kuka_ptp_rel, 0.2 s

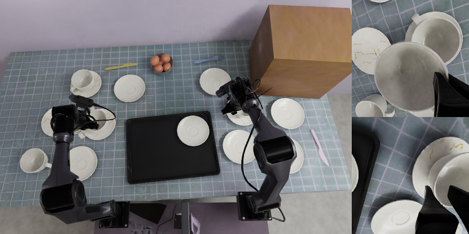R joints 11 107 -82 -10 64 -11, 385 -263 101, 9 -17 -98, 43 -88 20, 28. L joints 6 87 -76 8 67 25, 335 377 150, 20 11 -97, -31 -94 -17, 4. Camera -7 5 1033, 37 0 -93, -5 -100 -2

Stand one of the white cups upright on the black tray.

R: GRIP(29.5)
L: PTP_REL {A1 -5.20, A2 -3.05, A3 3.42, A4 1.31, A5 -0.03, A6 -3.41}
L: GRIP(0.0)
